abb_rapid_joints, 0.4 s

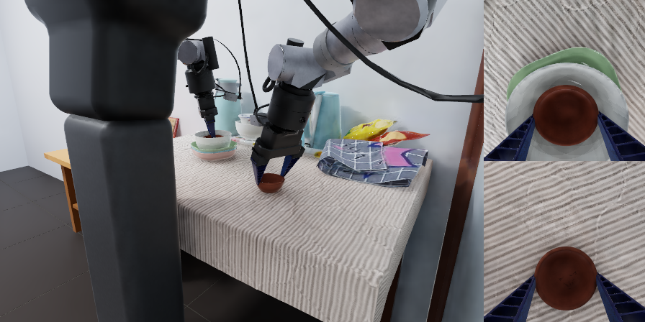R joints -17 -68 48 -127 -49 53 -102, 230 -179 34, 14 38 -91, 94 -34 0, 73. L joints -52 52 -58 -106 56 73 66, 369 139 68, 18 -15 -97, -64 -77 0, 73. Camera -359 -537 294, 76 58 -30, 61 -80 0
T_ROB_R: MoveAbsJ [-16.6,-68.0,48.5,-127.1,-48.9,53.3,-102.0], vmax, fine, tool0;
T_ROB_R: g_MoveTo 72.7;
T_ROB_L: MoveAbsJ [-51.6,51.9,-58.1,-105.7,56.3,73.1,66.2], vmax, fine, tool0;
T_ROB_L: g_MoveTo 73.2;

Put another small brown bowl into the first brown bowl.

T_ROB_R: MoveAbsJ [-22.9,-65.8,46.5,-133.1,-51.1,63.1,-95.5], vmax, fine, tool0;
T_ROB_R: g_MoveTo 31.9;
T_ROB_L: MoveAbsJ [-50.9,51.3,-58.7,-104.7,55.4,72.2,66.4], vmax, fine, tool0;
T_ROB_L: g_MoveTo 88.7;
